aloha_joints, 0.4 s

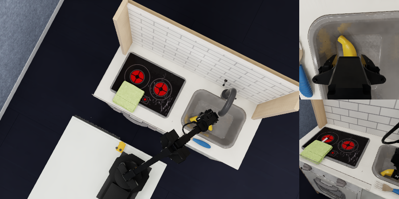R joints -26 46 -2 3 48 -119, 354 -165 -12, -1 1 -100, 100 1 -1, 56. Camera 147 0 1445, 11 6 -99, 50 -86 1
[-0.454, 0.802, -0.029, 0.056, 0.844, -2.081, 0.99]

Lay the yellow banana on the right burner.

[-0.448, 0.848, -0.032, 0.056, 0.789, -2.074, 1.00]
